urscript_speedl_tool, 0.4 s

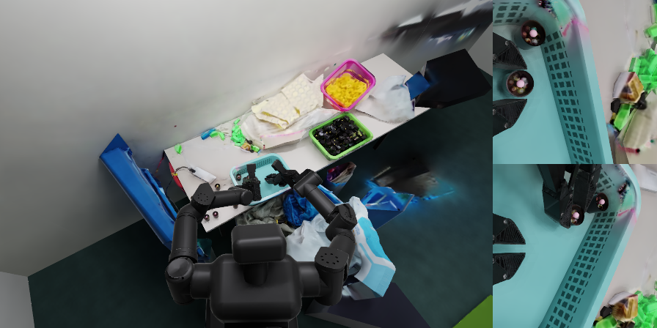R 127 1347 709, -55 74 38, 56 0 83, 11. L 18 1355 709, -9 74 66, 99 0 13, 37. Camera 1388, 0 86 51, 100 0 0

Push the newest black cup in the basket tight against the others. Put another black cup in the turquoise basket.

speedl(in_tool([0.000, 0.000, 0.000, 0.00, 0.00, 0.00]), a=5) # right
rq_move(231) # right
speedl(in_tool([0.077, -0.005, -0.112, 0.02, -0.02, -0.02]), a=5) # left
rq_move(165) # left
